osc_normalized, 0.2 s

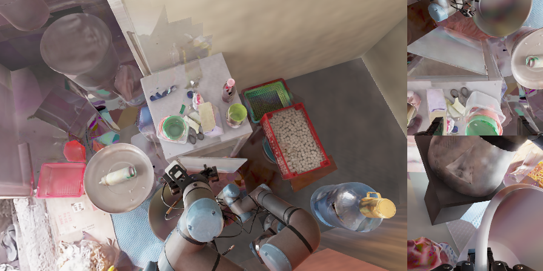R 170 162 208, -33 59 -73, 41 79 46, 15. L 368 147 908, 47 -1 -88, 2 100 0, 88. Camera 266 142 1705, 25 -9 -96, -31 -95 0

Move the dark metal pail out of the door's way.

[-0.003, 0.006, -0.011, 0.000, 0.000, 0.000, 1.00, 0.000, 0.000, 0.000, 0.000, 0.000, 0.000, -1.00]
